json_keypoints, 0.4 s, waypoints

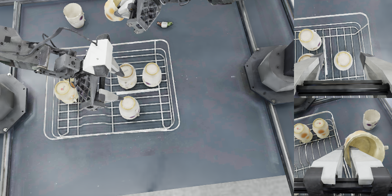R 151 29 237, 22 79 -57, 96 -29 -3, 6. L -54 48 204, -8 -68 -73, -99 11 1, 61. Camera -298 -9 794, 33 -2 -94, -11 -99 -2
{"right": {"points": [124.1, -66.2, 304.8, 138.3, 32.9, 237.4, 163.6, 25.3, 236.7]}, "left": {"points": [-43.8, 128.8, 292.0, -94.4, 52.3, 204.6, -13.6, 43.0, 203.9]}}

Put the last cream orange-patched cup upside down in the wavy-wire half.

{"right": {"points": [44.6, -152.3, 273.2, 52.3, -32.8, 260.1, 72.0, -35.8, 259.7]}, "left": {"points": [-12.4, 185.0, 276.9, -61.4, 73.8, 240.6, 20.6, 68.2, 240.4]}}
